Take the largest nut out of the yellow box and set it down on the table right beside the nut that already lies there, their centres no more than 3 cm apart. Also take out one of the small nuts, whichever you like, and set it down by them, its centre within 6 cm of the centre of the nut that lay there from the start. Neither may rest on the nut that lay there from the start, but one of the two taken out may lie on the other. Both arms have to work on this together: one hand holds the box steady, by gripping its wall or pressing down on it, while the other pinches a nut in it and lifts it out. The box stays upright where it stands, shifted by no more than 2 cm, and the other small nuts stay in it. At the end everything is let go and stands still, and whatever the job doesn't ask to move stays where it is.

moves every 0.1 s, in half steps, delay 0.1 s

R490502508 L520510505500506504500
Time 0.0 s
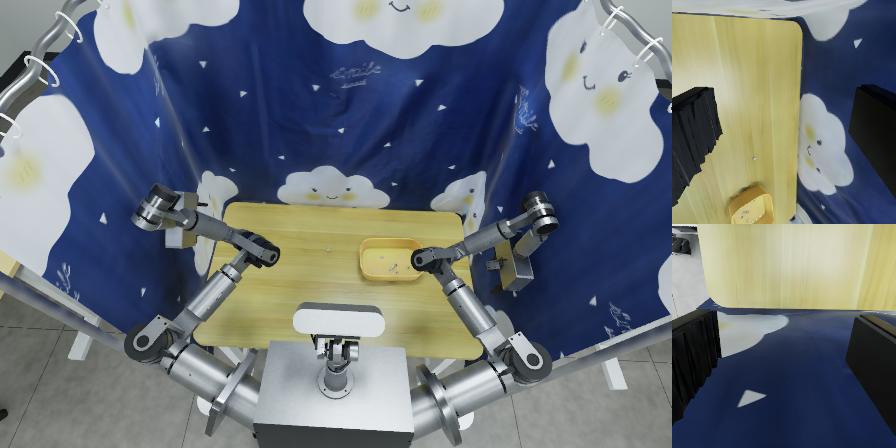C557 R620750368498600501505499600072e575726373 L403725403505582557503443582072e442717378

R483504517500500498500 L536522510500512506500
R471508525500500496500e433486475 L563536513498520510500
R461512534500500494500e418482466 L583544518499526514500
R448512542500496496500 L599554520499532516500
R446514544498496494500 L609560521499536516500
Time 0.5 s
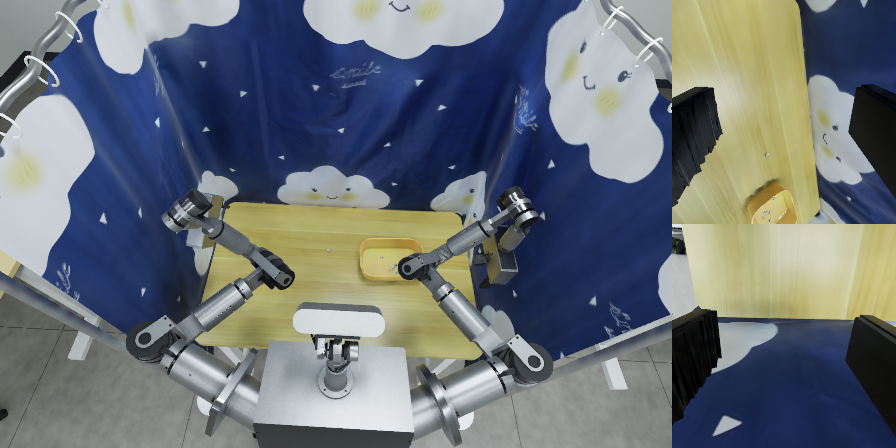C557 R612753375500600501504499600072e563725367 L419732407506583556522444580072e453728368

R446514544498496494500 L609562519497536518500
R446514544500496494500 L603564517497534520500
R446514544500498494500 L605564517497534520500
R446516546500498494500 L603564515497534520500
R452518546500498492460 L605562511499534518464
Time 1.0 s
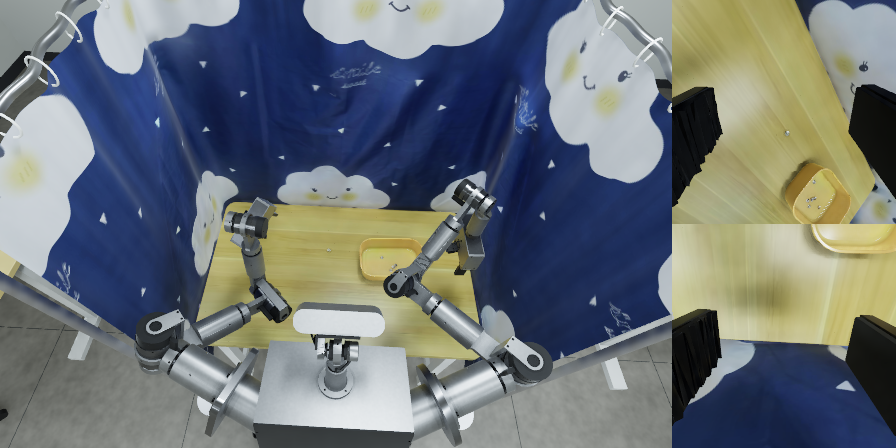C557 R596757387505600500501499600072e553731359 L450747413510585552555452568072e449751357

R452516546500498492460 L607562509499534518464
R450514546500498492482 L606562507497534520490
R450514546500496492493 L606560505497534520500
R450516546502496494500 L606560501497534518500
R450516546502498494500 L606560495497534518500
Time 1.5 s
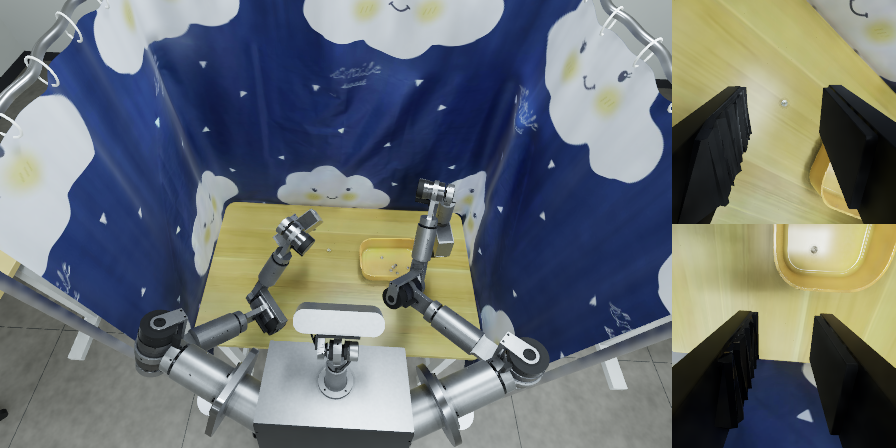C557 R581762399511599500497500600029e557739357 L481763416511587548582464545039e447757353

R450514548500498492500 L606558491499534518500
R450514548500498492500 L606558489499534518500
R448512548502498494500 L604560489499532518500
R448512548502498494500 L600562490499532518500
R456510542 L580562492499530516500
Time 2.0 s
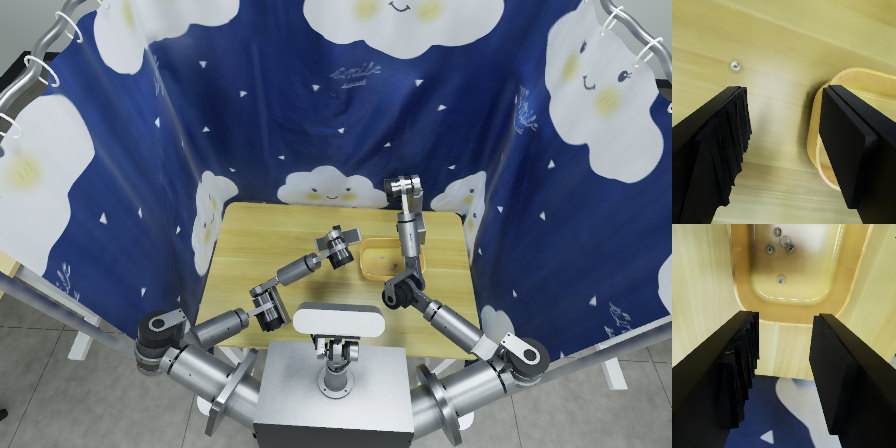C557 R565768413518598501494500600029e556736358 L515781414511590543597482513039e450750356

R464508536500500496500 L562560497499524514500
R475504527 L540546498498512508500e511466514
R483500519502500498500 L522530499
R494498510 L510516500
R502498504 L500506500
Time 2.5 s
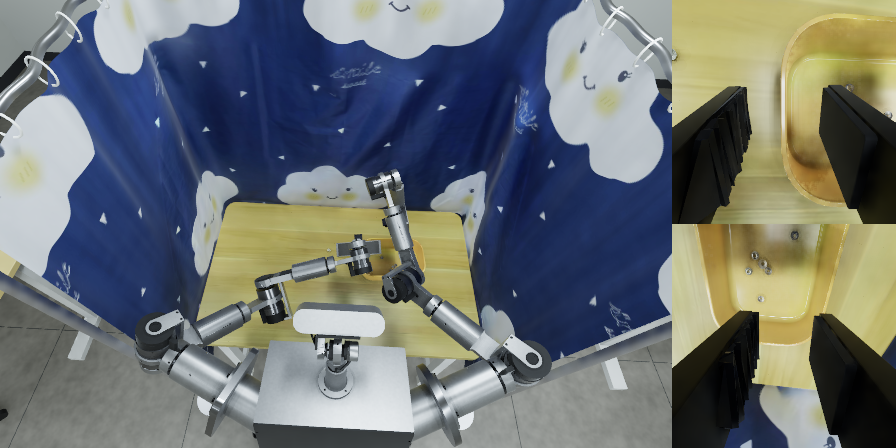C557 R558770419520598501493501600029e555731360 L526791413510590541599488502039e454742358

R502498504
R502498504 L498502498
R502498504 L498502498
R502496504 L498504498
R502498502
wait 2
R498500504e502496502
R496500510500496500500e504494506
R491498518502488500500e504490508
R485498527502484500500e506484510
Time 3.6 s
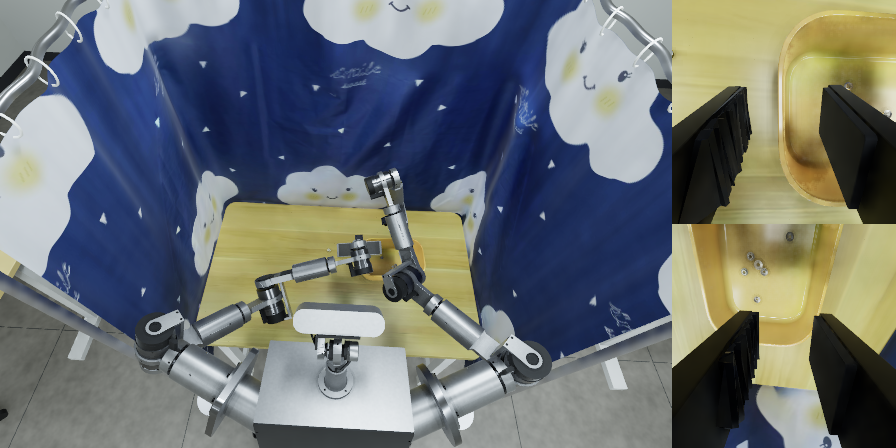C557 R557769421520598502491500600029e556730361 L526792413510591541599488502039e454742358

R479498533502482502500e509478514
R476498539502480502500e513474517
R472500539502478502500e515470519
R470502539500474502500e517468519
R470506537498472504500e519462521
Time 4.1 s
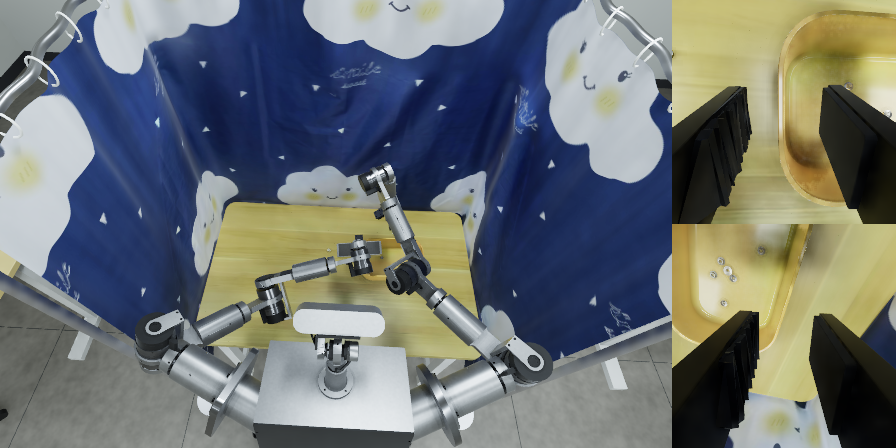C557 R550770430517598507471498596029e559724364 L526792413510591541599488502039e454742358

R469508533498474506500e519462519
R471514527496476506500e523458519
R473520521494476508500e525454519
R477522513492478510500e527454519
R484524505491482512500e529452517
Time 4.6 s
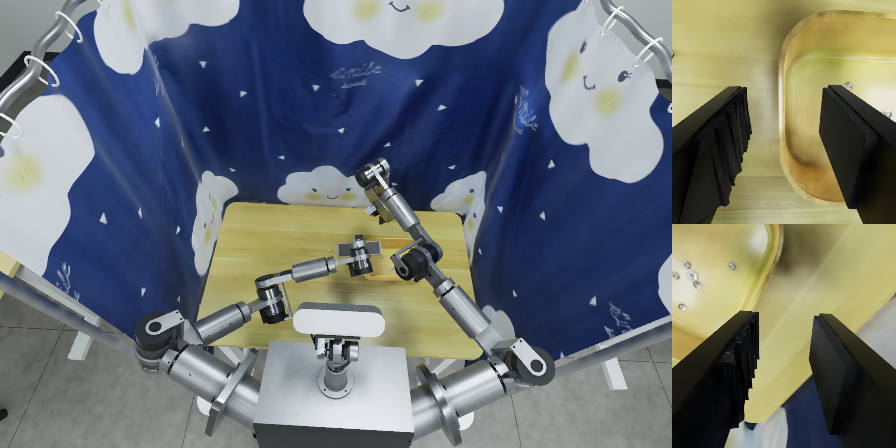C557 R542775438508599507449498586029e565712370 L526792413510591541599488502039e454742358

R488526497491486514500e531452515
R497528488489490515500e531452511
R505530482489494515500e537450512
R503528474487498519500e536448510
R509524470487502519500e536454506
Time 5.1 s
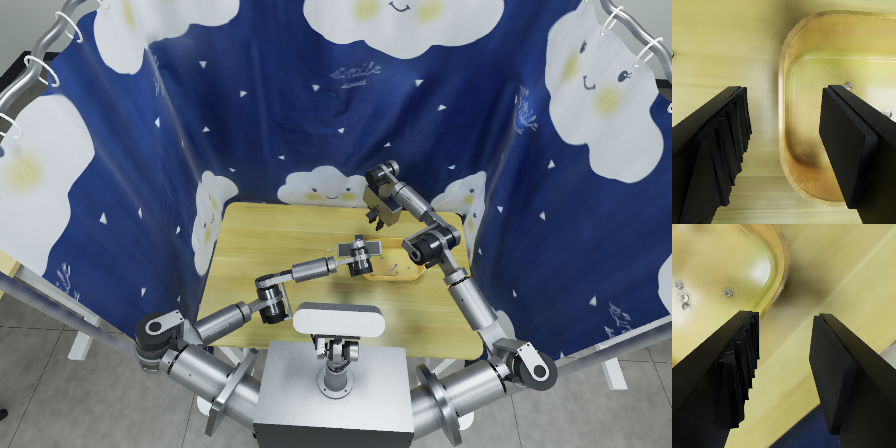C557 R539784434490599495440498580029e574697374 L526792413510591541599488502039e454742358

R515524467489508519500e536450504
R518520463489512519500e536448500
R522516463489514519500e536454498
R524514463491518518500e536456496
R526512463491522516500e536456494
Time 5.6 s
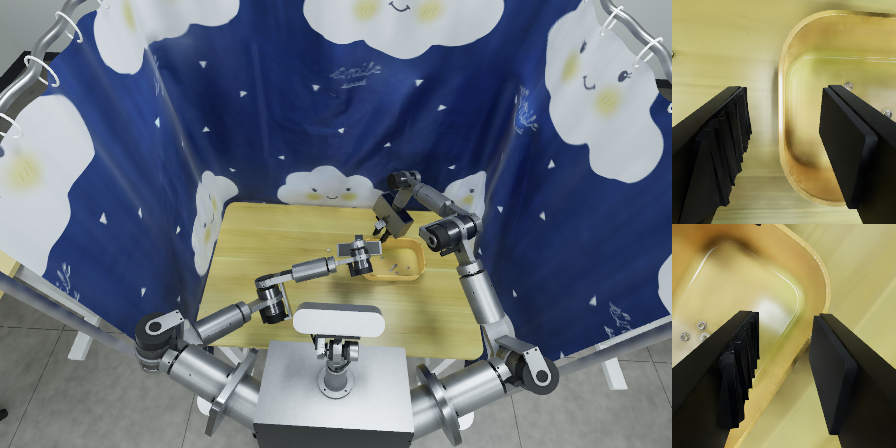C557 R543789425473596488449496586029e583686374 L526792413510591541599488502039e454742358

R528508463491522514500e534462494
R528508465493522512500e532464493
R529508467494524510500e530466493
R527506469494524508500e528470493
R525504473496522506500e526474493
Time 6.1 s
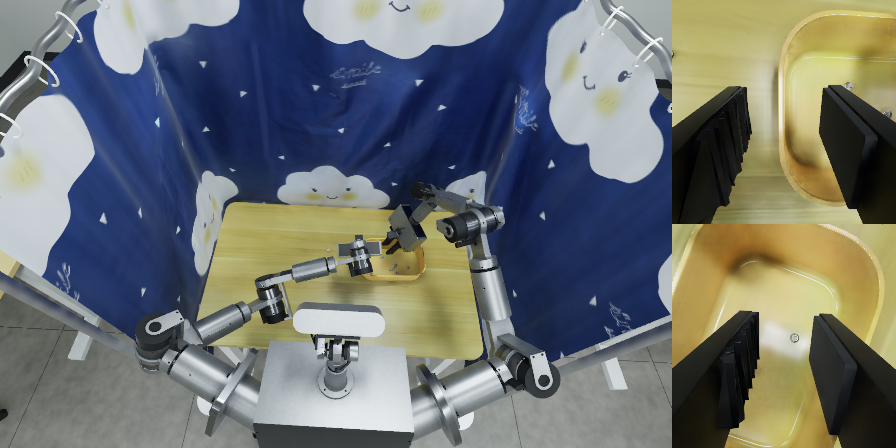C557 R550792416459590489470498595029e591676373 L526792413510591541599488502039e454742358

R523504475496518506500e522478493
R521502477496516504500e518484495
R517502483498514502500e514486495
R511502487498508502500e510492498
R506502494e506496500
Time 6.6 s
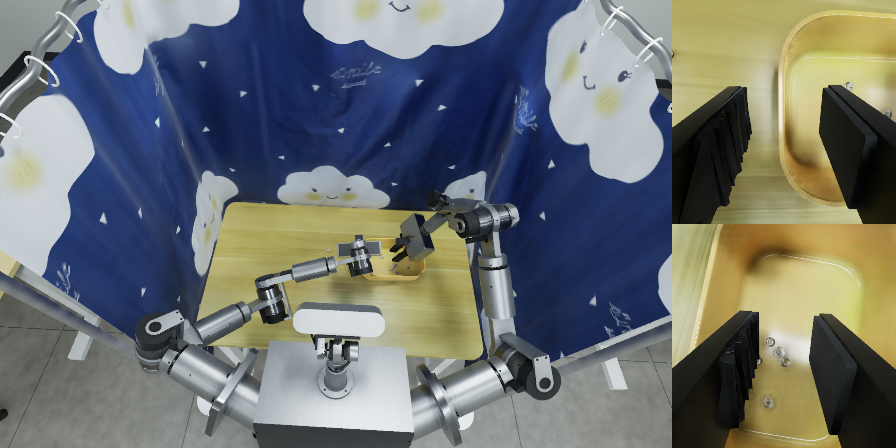C557 R556793410454588493485500599029e596671371 L526792413510591541599488502039e454742358

Re502498500
hold
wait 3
R502512500 L500514506
R502526500500502500500 L500528510
R502540500 L500538508
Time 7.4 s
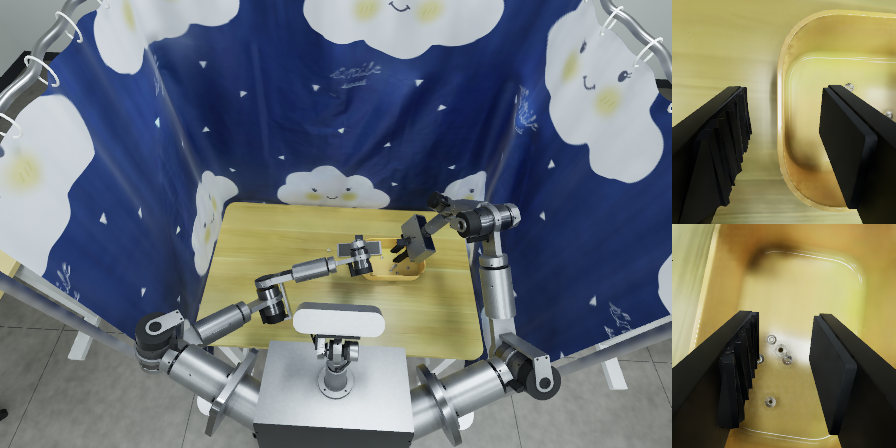C557 R556795410453588494487500599029e597672372 L526793414511590541599487502038e454742358

R500548500 L502544508e494498504
R502550498 L500540506500500502482e494498506
R502550498 L500534504502500502482
R500542498 L502524500502500500495
R500534498 L500518498
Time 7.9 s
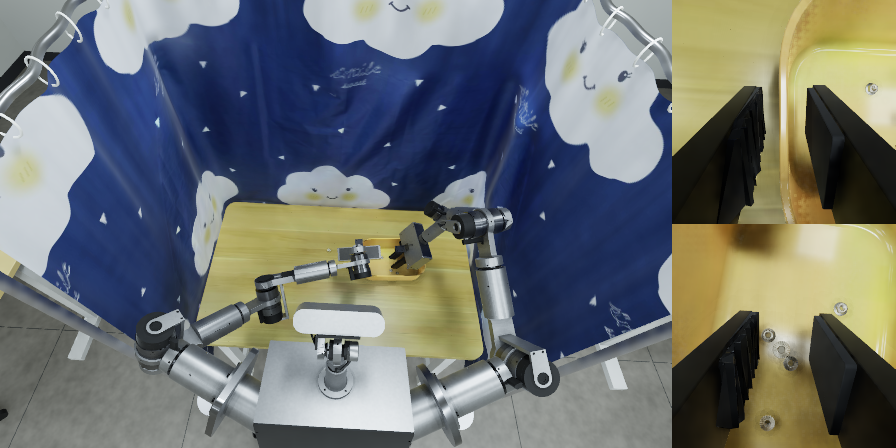C557 R557807410453588494487500599029e598681375 L527804416510590542599488502023e453743358

R502524500 L500508500500500500484e495488512
R502516498 L500502500500500500484e493484516
R500508498 L498498504
hold
hold
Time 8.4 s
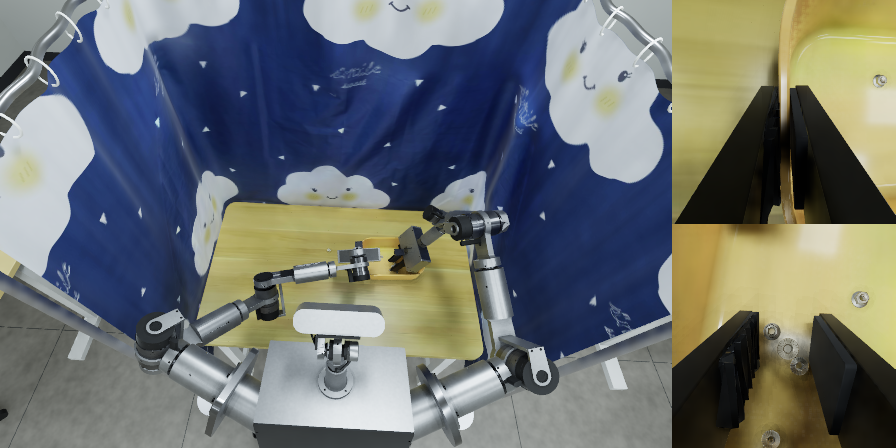C557 R557812410453588494487500599029e598685377 L527806415510590542599488502005e452742359

hold
R498504502
R496506504
R498512502
R500516500
R500512500
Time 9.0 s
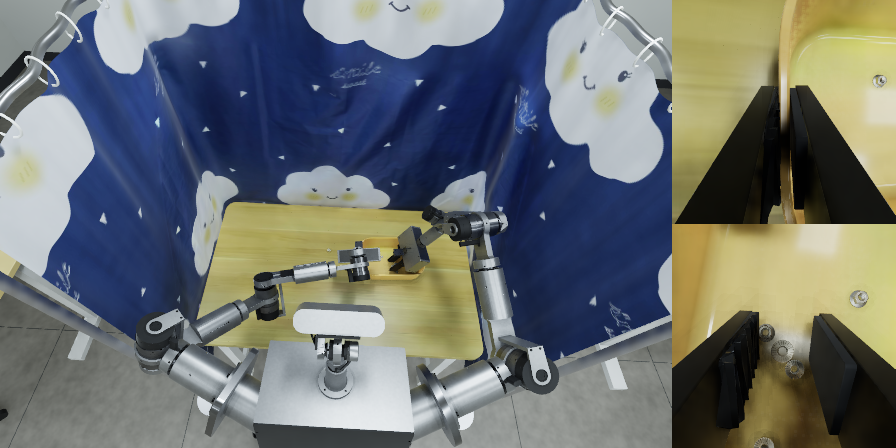C557 R556814410453588494487500599029e598687377 L527806415510590542599488502005e452742359

R500510500
R500506500500500502479
R500500500500500502479
R504498504
R502496500
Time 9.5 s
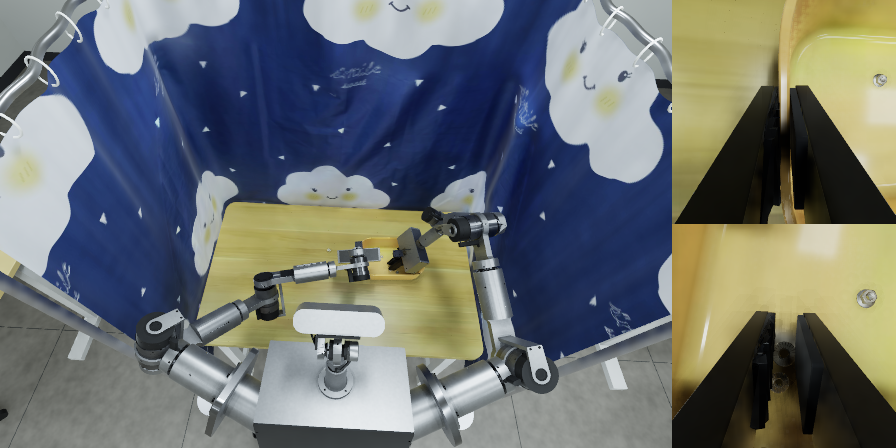C557 R556815410453588494487500599012e598688377 L527806415510590541599488502005e452742359

hold
R500500500500500500505
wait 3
R500486500
R500472498
R496446494500504500500
R493428486500508500500 Le497486512
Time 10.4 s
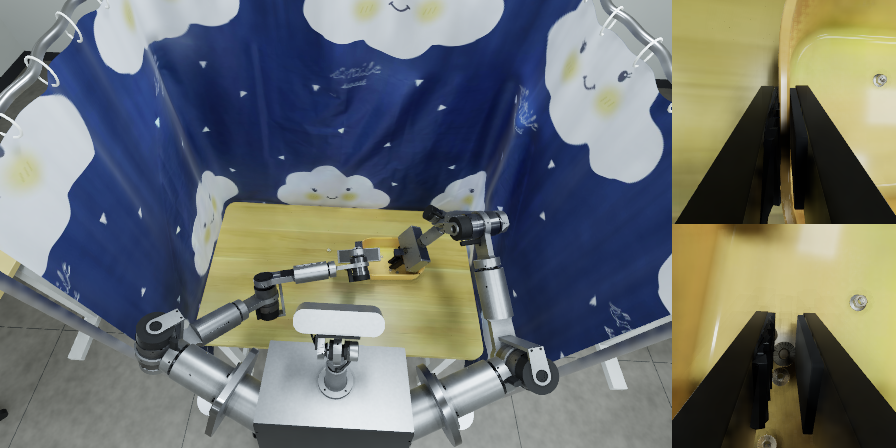C557 R556810409453588494487500599012e598683376 L527806415510590541599488502005e452742359

R485416469500512500500 Le497482514
R478410451500518500500 L498498504
R471440433502520500500
R464472422502518500500
R467488443500510500500 L500502498498500500532
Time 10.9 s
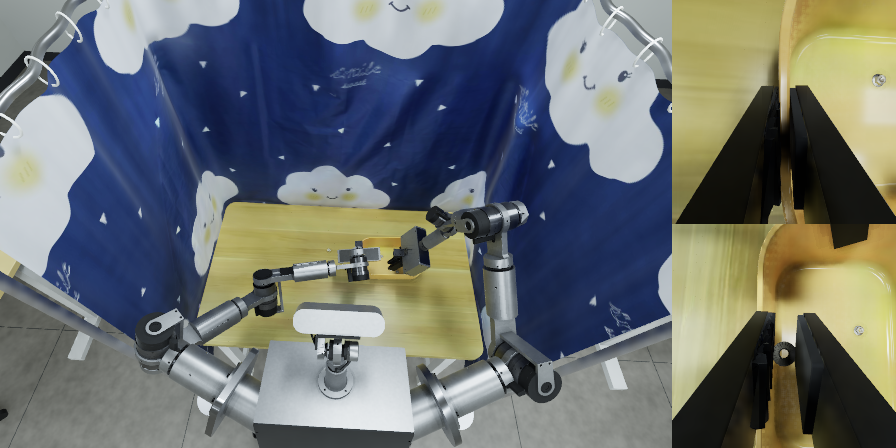C557 R551793397453588502504500600012e596662367 L527805415510590542599488502005e452740361

R473494471500506500500 L500500500498500500532e497480514
R485498489 L498486500500500500508e493476520
R496500496 L494472502
R494500500 L484454497
R488500499500502500500 L472440493
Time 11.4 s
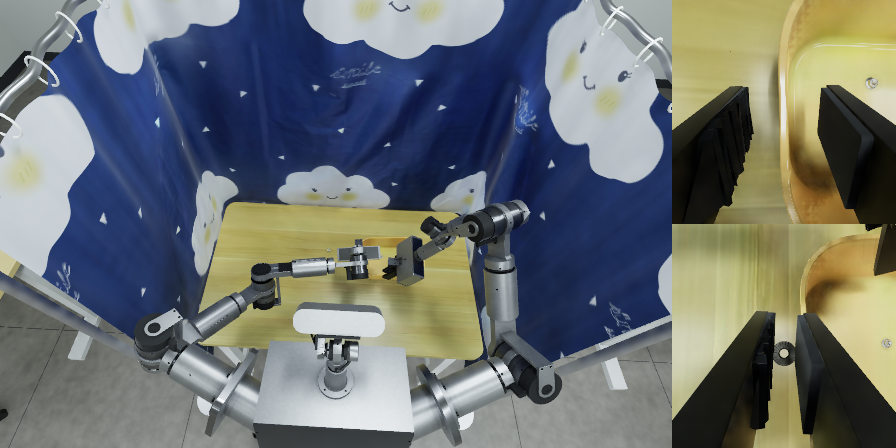C557 R546792391453588504508500600012e593659364 L526801415510590542599488501037e448738364

R461500514500508502500 L431464481500512504500
R435500529500514502500 L392490467500522508500
R424500551500516500500e409516488 L376502463498526510500
R421502570500518498500e397528485 L376504461498528510500
R417512580500522498500 L386506463498526510500
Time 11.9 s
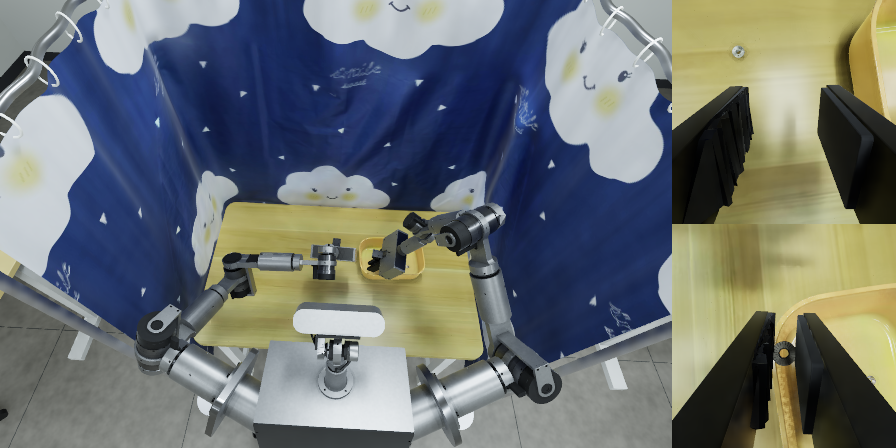C557 R531791400453588509520500598012e580662362 L503792409512590542599493485037e426742374

R412520582500522500500 L396508465498522510500
R421538576500520500500 L425508471496516508500e434520497
R429552567500518498500 L449510476496512508500e458516492
R442556553500510498500 L475510481496508504500
R454556540e485582517 L493512488
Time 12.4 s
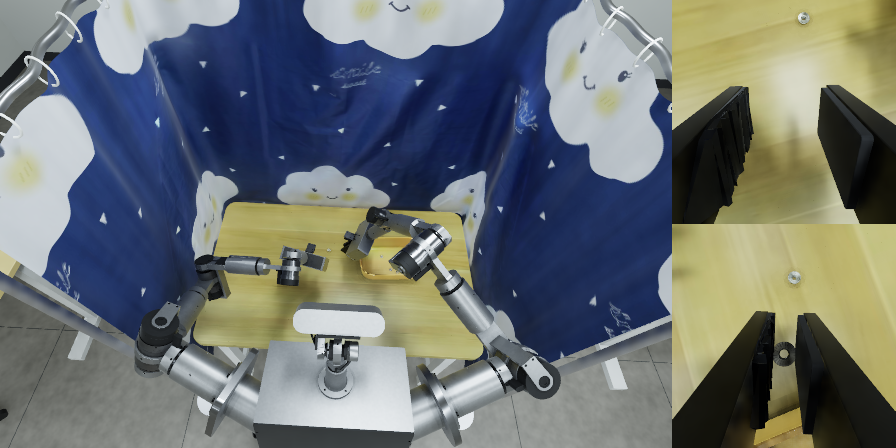C557 R509799421455588518538500592012e558680361 L482792404513590540595499470037e406747375

R475546523e503556520 L498510490
R492538506 L497510488
R498520500 L499510488
R500504500 L499510488
L498506492
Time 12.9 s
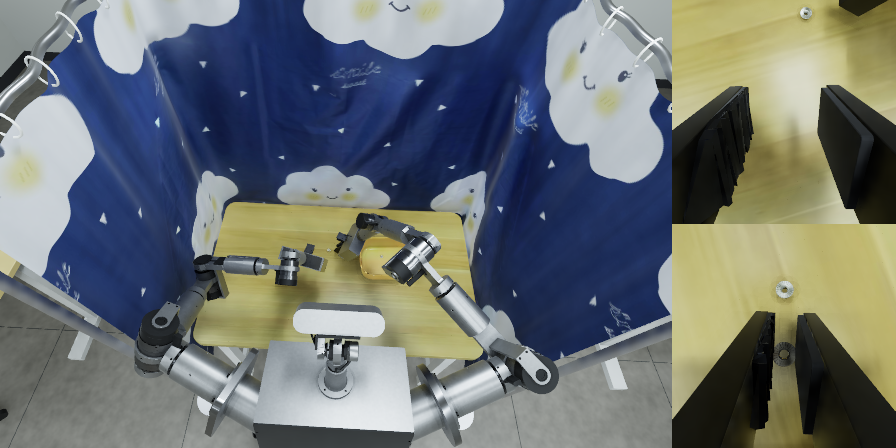C557 R505809425456588518538500592012e557692363 L482792403513591539595500469037e405747375

L498504496
hold
hold
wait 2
R488506501
R478514503
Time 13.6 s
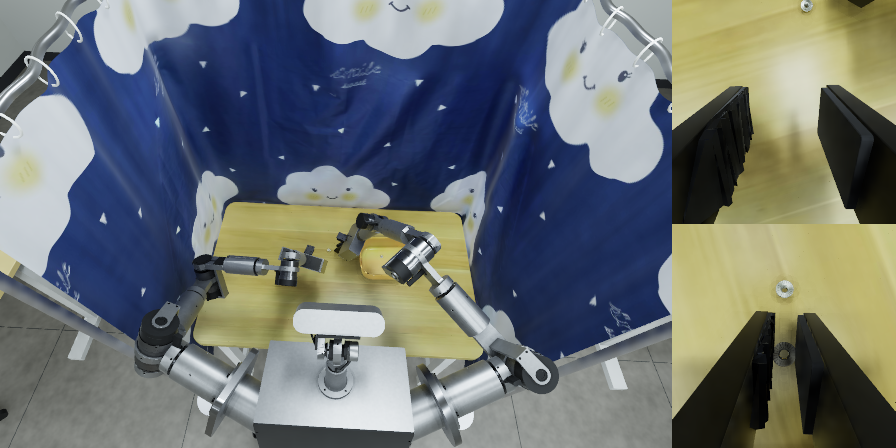C557 R504809425456588518538500592012e556693363 L482793403513591539595500469037e405747375

R472520505
R470526503
R480526501e504530506
R490524500e511522512
R494516498
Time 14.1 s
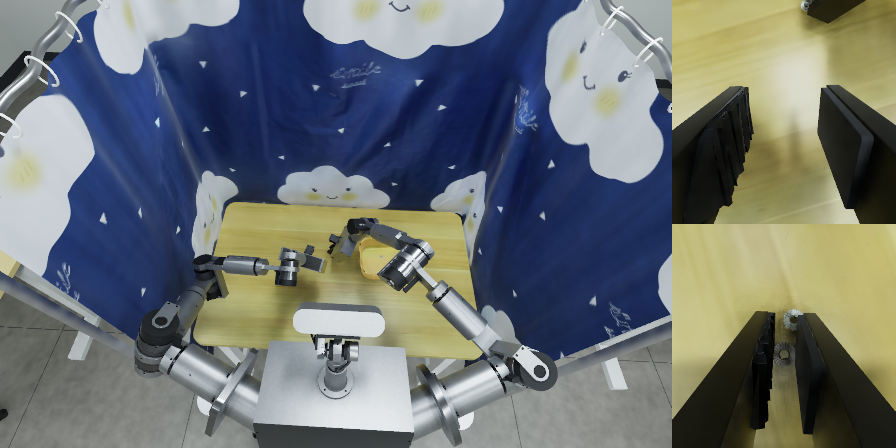C557 R498814426456588518538500592012e554701363 L482793403513591539595500469037e405747375

R500510500
R500506500500500500514
R500502500500500500509
hold
Re508496508
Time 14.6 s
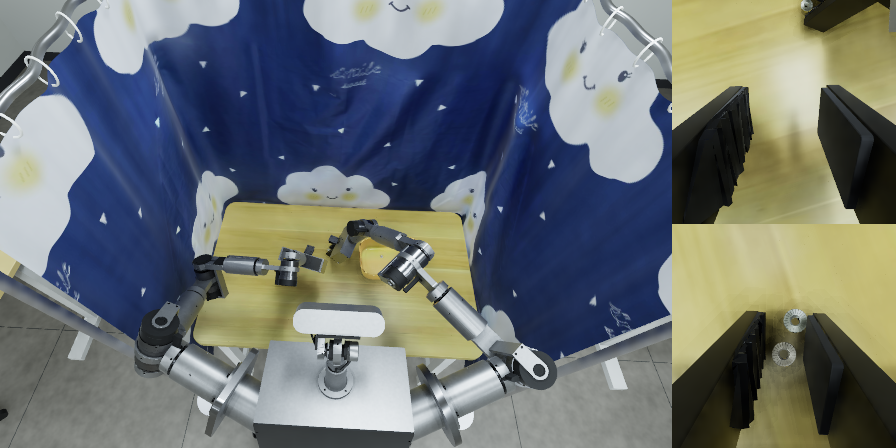C557 R498816426456588518538500592022e555703364 L482793403513591539595500469037e405747375

Re508496508
hold
hold
hold
hold
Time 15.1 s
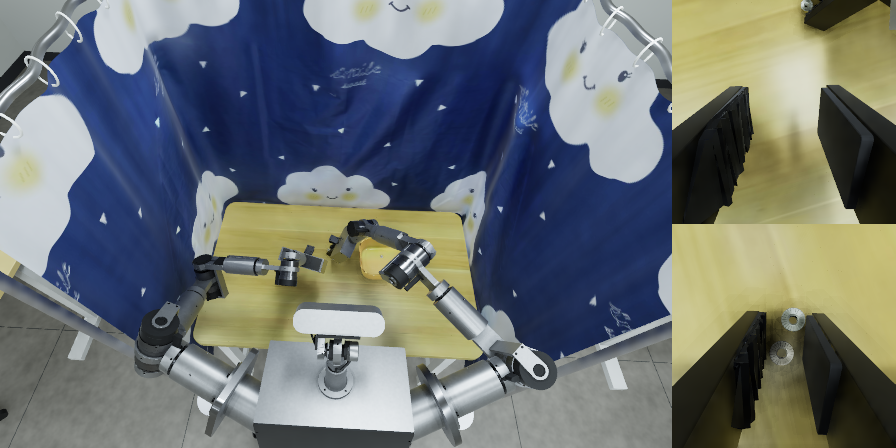C557 R498816426456588518538500592021e556703364 L482793403513591539595500469037e405747375

hold
hold
R500486498
R502470498
R520450497500490500500
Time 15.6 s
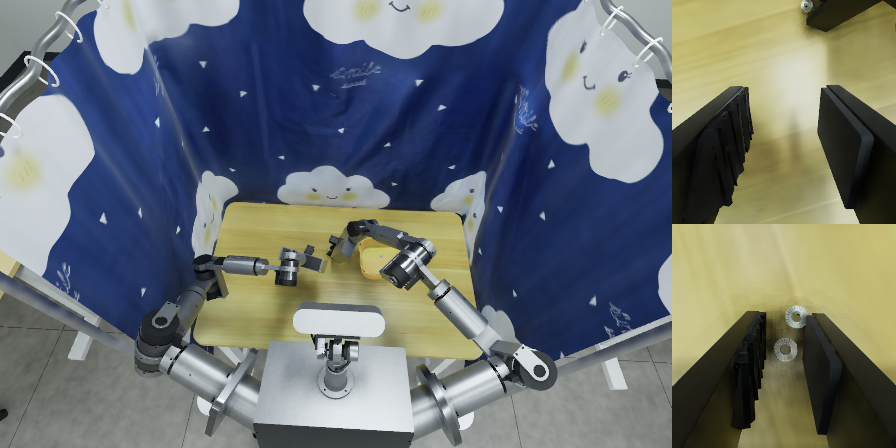C557 R498814426456588518538500592021e558700365 L482793403513591539595500469037e405747375

R536436492502478500500
R557426487502466502507 L526498507500492498500
R575424483500456500507e600432536 L555496516500486496500
R591444482500454500500e608454535 L589494524500482492500
R601466477500452502500 L615492531500474490500
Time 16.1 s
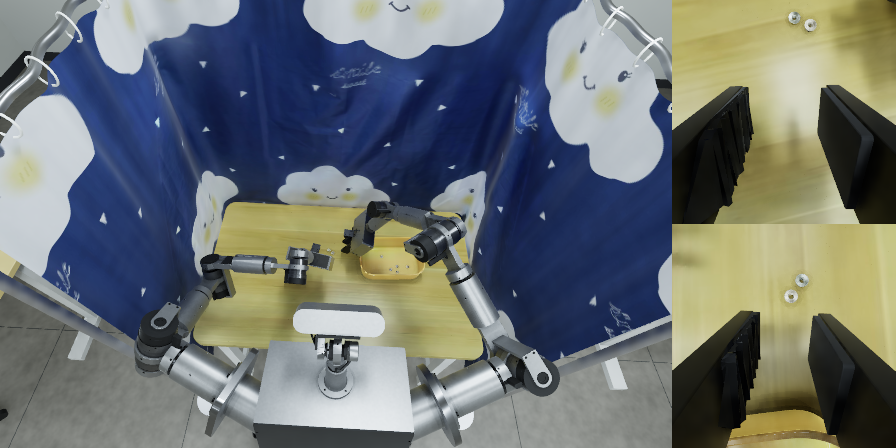C557 R513798421454588504508500600028e573685371 L490793405512591539597497477037e414746375

R607490475500454502500 L624490533500472490500e627480474
R607506477500454502500 L624488533500474490500e627470464
R605524477500454500500 L609494525498480492500
R603540477500454500500 L595498522500484494500
R589546478500460500500 L559524513500492498500
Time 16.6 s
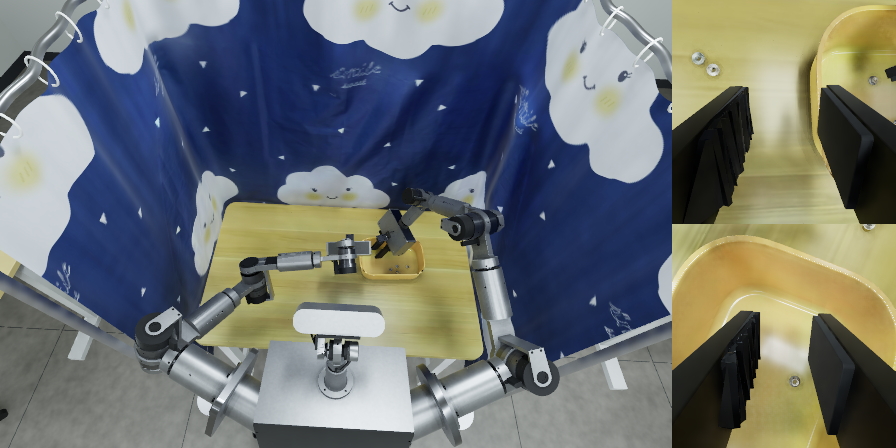C557 R543798414456588482461499592028e596686377 L520792414510591541599489500037e443739368

R577552483500466500500 L526548505
R559546485498482500500 L510554502500500500484
R546540490 L504552498500500500484
R526530495 L502540498500500502495e504500496
R510524498 L500526498e502494502
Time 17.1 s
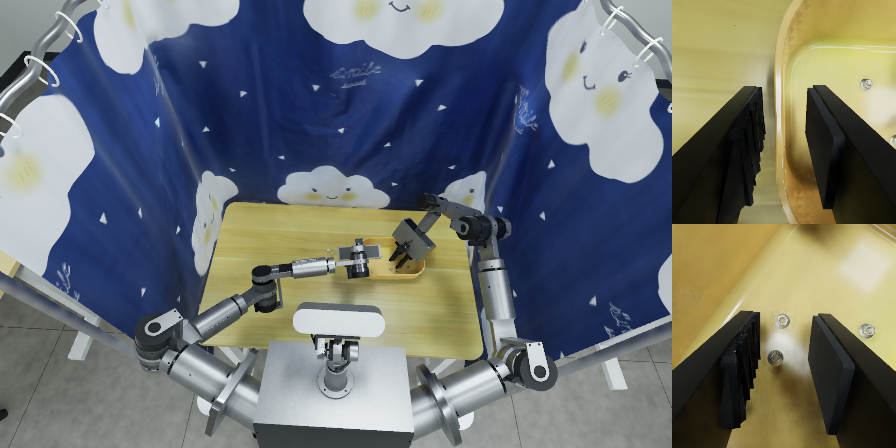C557 R560810410461588473444500583028e604696379 L527803415510591541599488502023e451738362

R502514498 L498510502502500500484
R500504500 L500504502500500500484
L500502500
hold
hold
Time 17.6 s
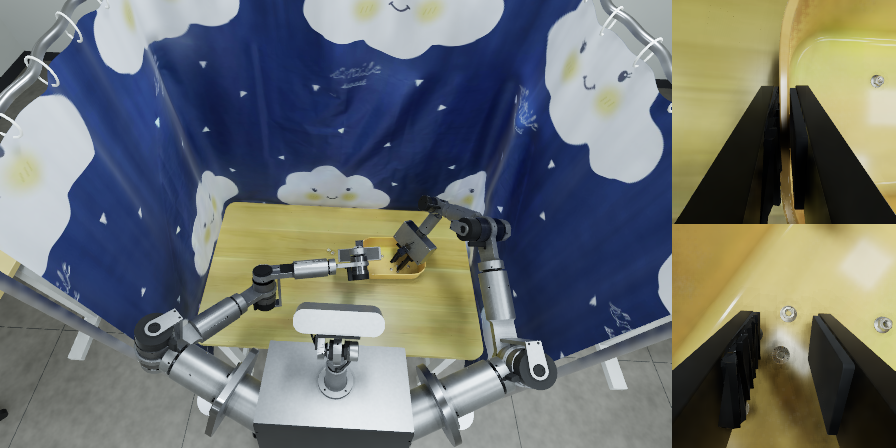C557 R561812410460588473444500583028e605698380 L527805416510590542599488502005e452737362

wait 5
R502502500
R504506500
R504510500
R502514500
R500512500
R500510498
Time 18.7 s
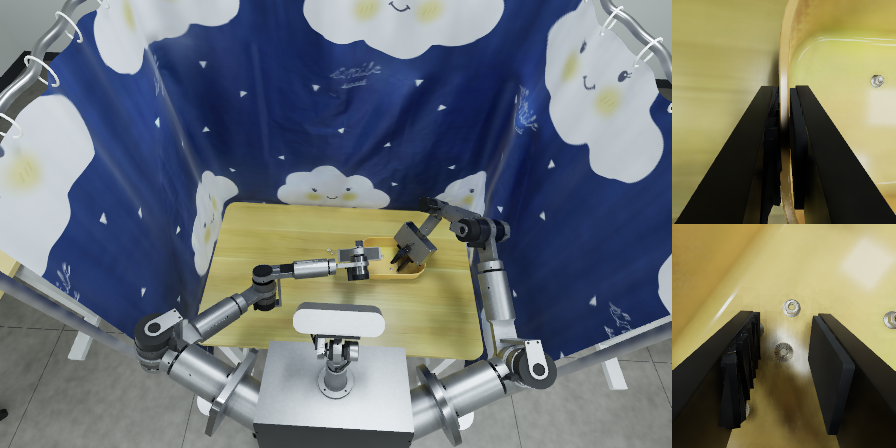C557 R561814410461588473444500583028e605700380 L527805416510590542599488502005e452737362

R500506498502498500479
R500502500502498500479
hold
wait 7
R500486500
R500472498
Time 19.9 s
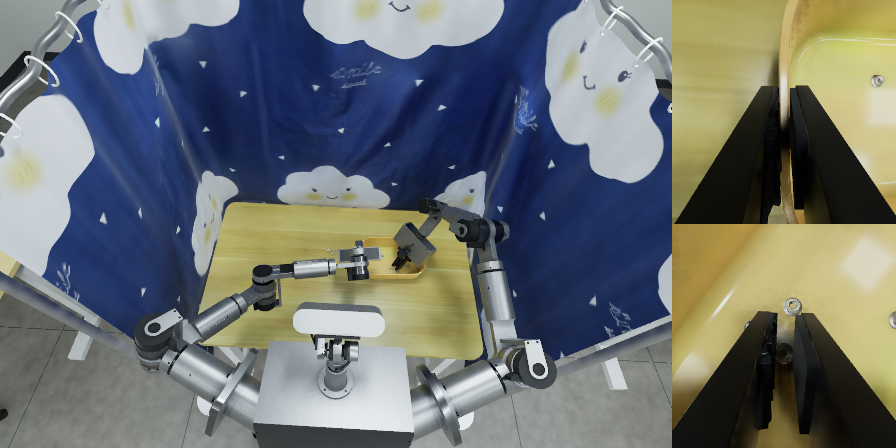C557 R561815409461588474443499582010e605699379 L527805416510590542599488502005e452737362

R498448492500506500500
R495428486498510500500
R487420473498516502500 Le496486510
R482422457500524502500 Le497482512
R473448435500526502500 L498498504
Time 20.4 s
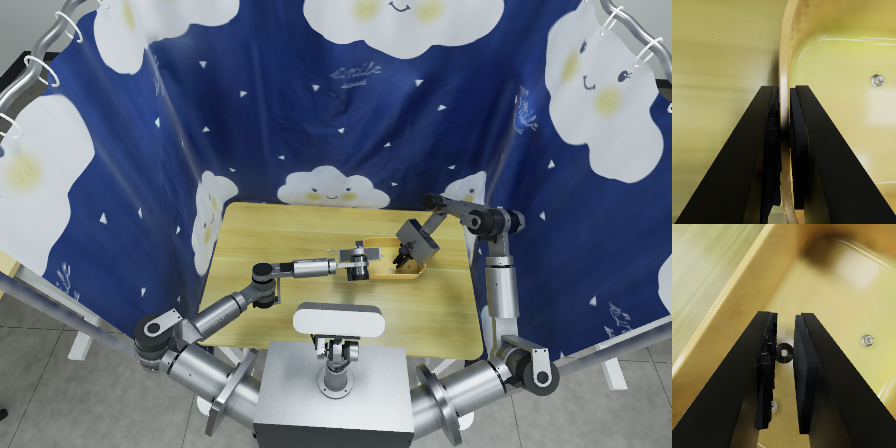C557 R559798403458588478454500589010e607681376 L527805415510590541599488502005e452736363

R466474421500526504500
R471488443498516502500 L498500500500500500532
R475494475498510500500 L498500500500500500532
R478498493500508500500 L500486500500500500508
R484500493 L496474500e491474518
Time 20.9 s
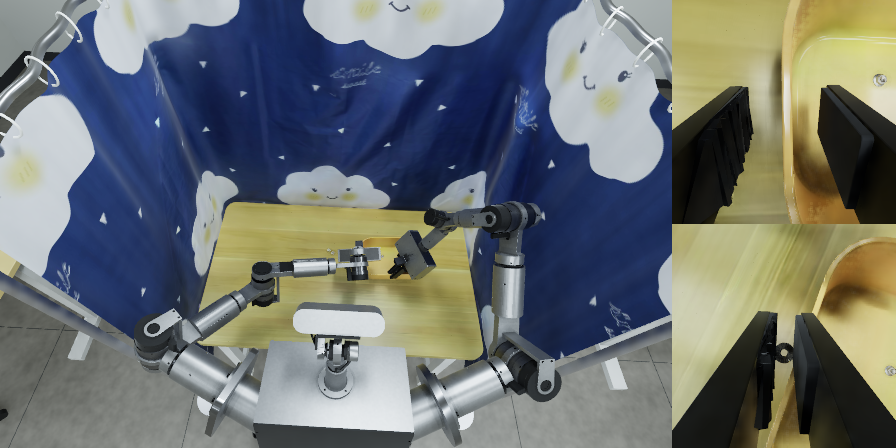C557 R552794391453587484468500595010e607668371 L527805415510590541599488502037e450735364

R478500499500506502500 L484454497e474470535
R470500503500510502500 L470436497
R451500516498514502500 L429460483500510502500
R433500527498520502500 L391488471500522506500
R420500542500524502500 L376498467500526510500
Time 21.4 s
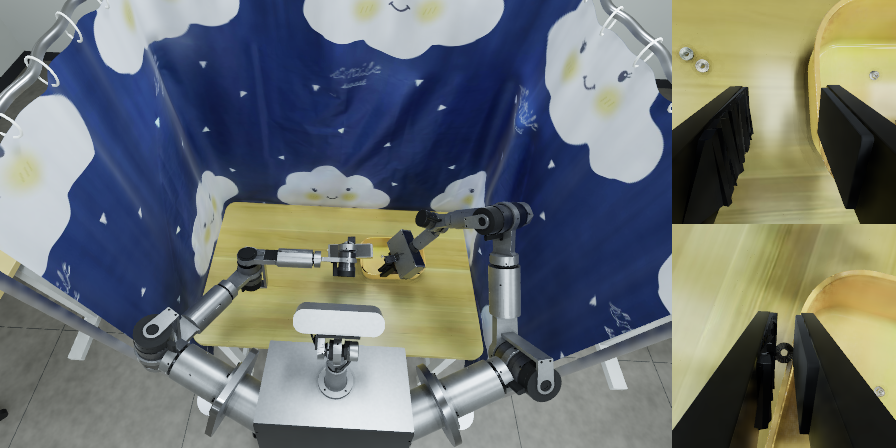C557 R542794394450586489478500598010e601669371 L516794412511591541599490495037e438732373

R410500552498528502500 L376498467502526510500
R401508558498532504500 L387498469500524508500e390538509
R397516561500532504500 L397500471500522508500e404536498
R404528556500530502500 L425502477500516506500
R412540552500528502500 L447502484500510506500
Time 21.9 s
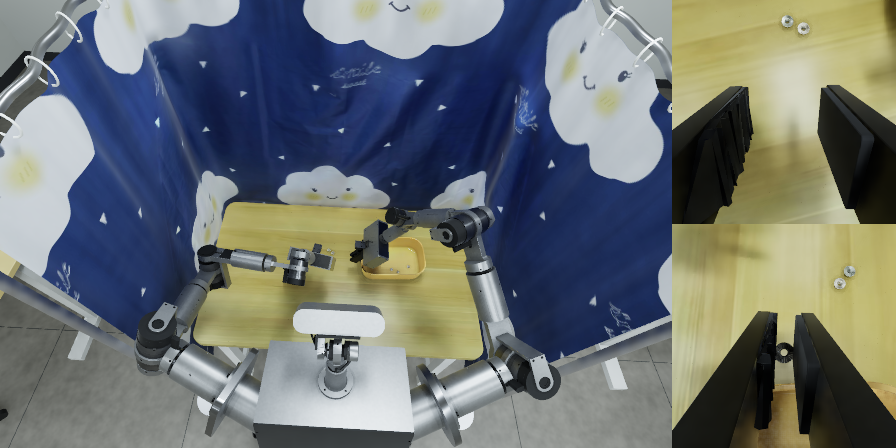C557 R516796410447584504508500600010e582676371 L487793404513591540596498473037e409740379

R428544539500516502500 L474502491
R439544531 L492502496
R467538519
R488534505
R496520500 Le500508496
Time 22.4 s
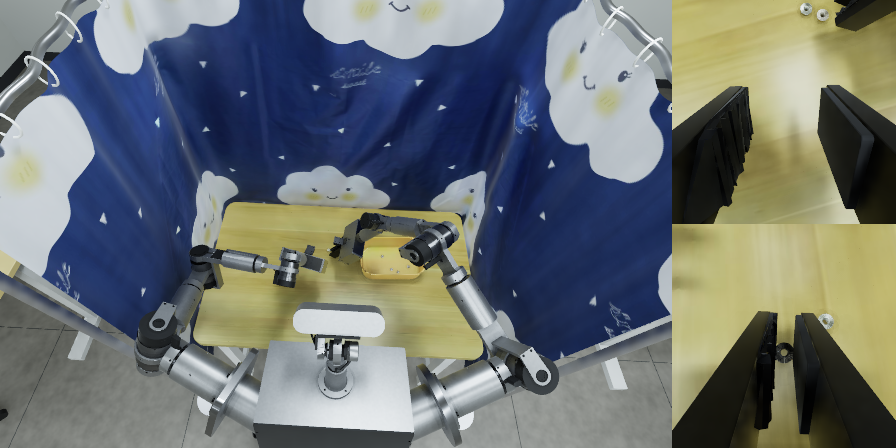C557 R500806419446584510517500598010e568691370 L482793403513591540595500470037e403740379

R500506500 Le500508496
L500502496
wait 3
R488506501
R478512503
R472518505
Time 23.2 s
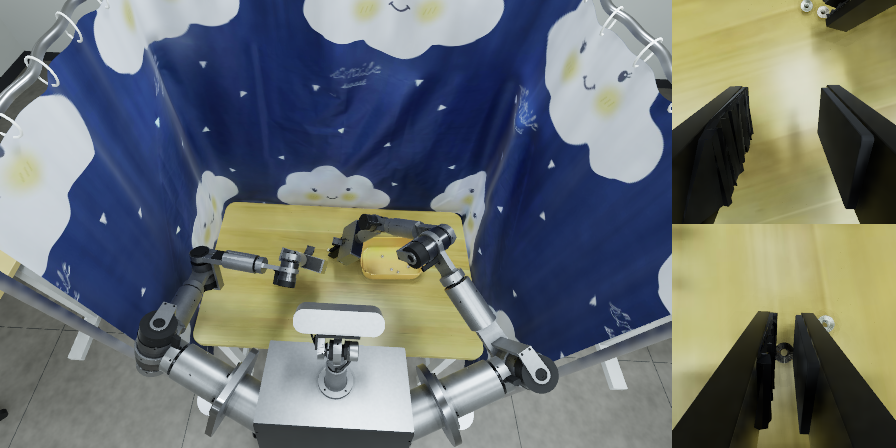C557 R498808419446584510518500598010e567694370 L482793402512591539595500470037e403741379

R468522503
R478524501
R488524501
R496516500
R500510498
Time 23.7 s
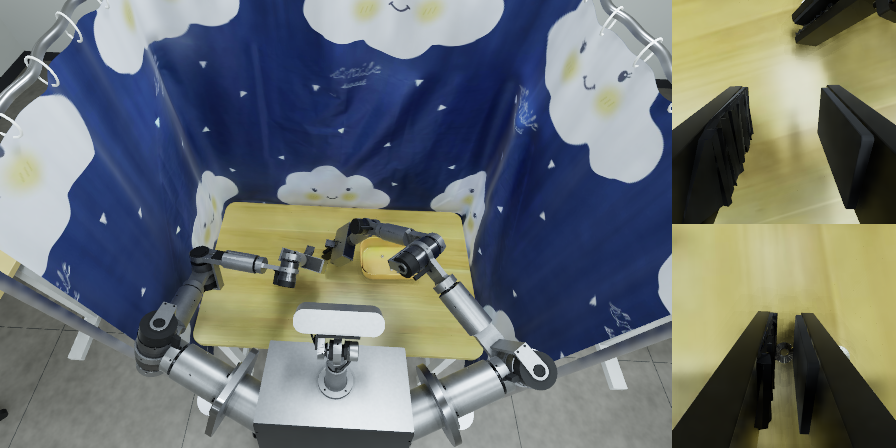C557 R492814420446584510518500598010e563702369 L482793402512591539595500470037e403741379

R500506500500500500511e512506507
R500502500500500500511e514504509
hold
hold
hold
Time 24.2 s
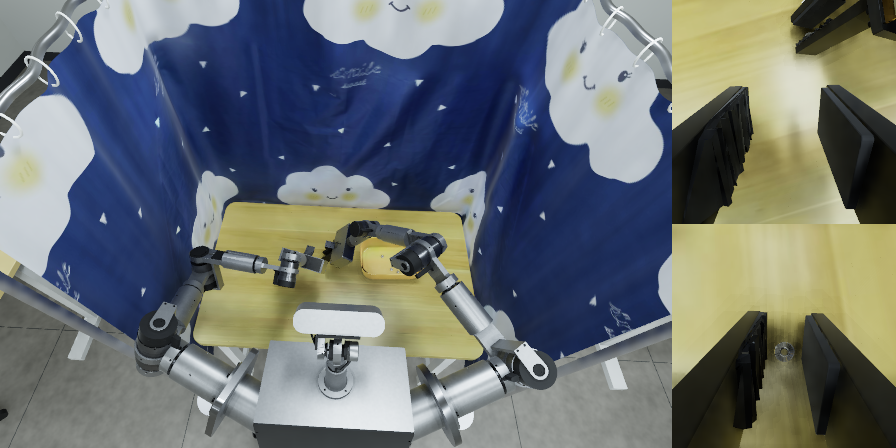C557 R492815420446584509517500598020e564703370 L482793402512591539595500470037e403741379

hold
R500486500
R502470500
R510450508
R521436515
R527438521
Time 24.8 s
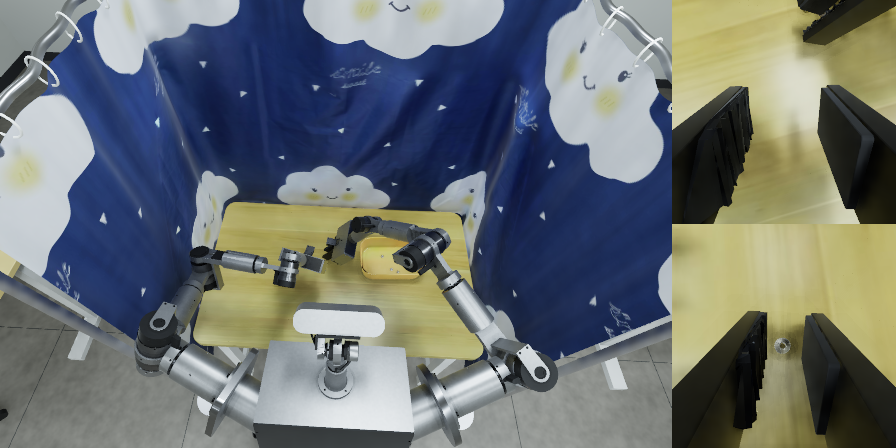C557 R494808420447584509518501598020e565697370 L482793402512591539595500470037e403741379

R529446523
R521462517
R515472513
R508486506
hold
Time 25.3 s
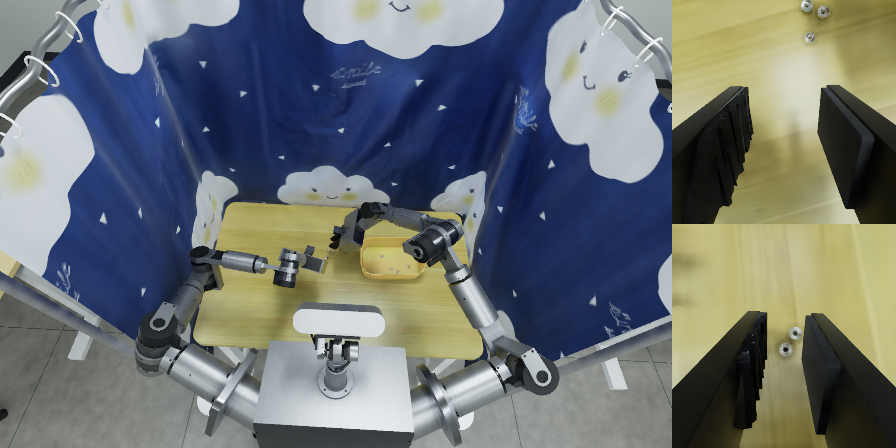C557 R500797425446584509518500598020e570688371 L482793402512591539595500470037e403741379

hold
hold
hold
hold
hold
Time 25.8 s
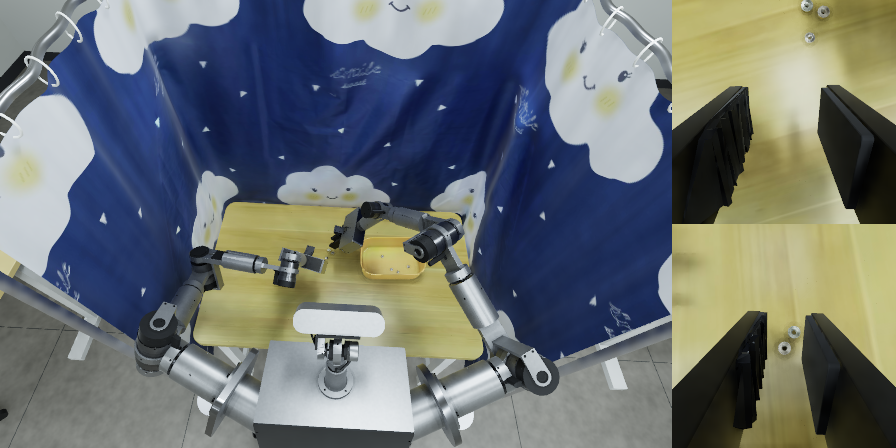C557 R500797425447584509518500598020e570688371 L482793402512591539595500470037e403741379

hold
hold
hold
hold
hold
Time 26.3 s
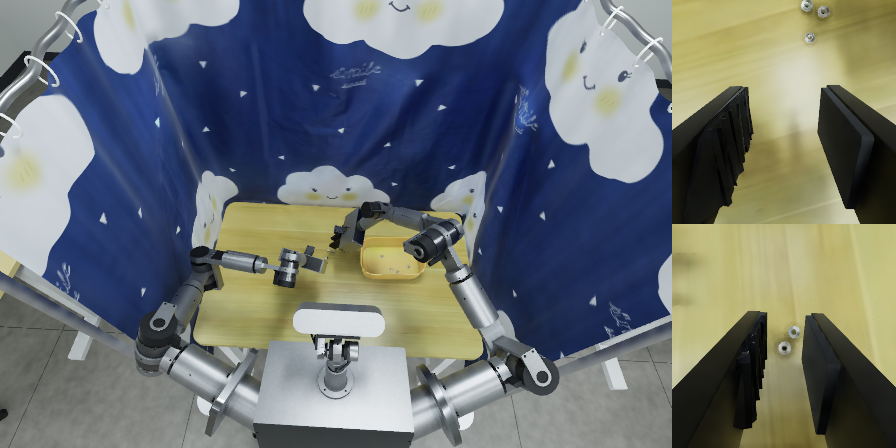C557 R500797425447584509518500598020e570688371 L482793402512591539595500470037e403741379

hold
hold
hold
hold
hold
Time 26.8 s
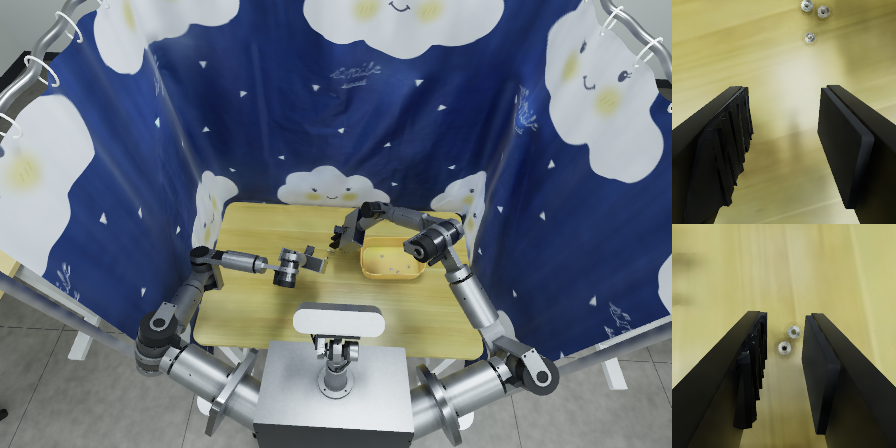C557 R500797425447584509518500598020e570688371 L482793402512591539595500470037e403741379

done
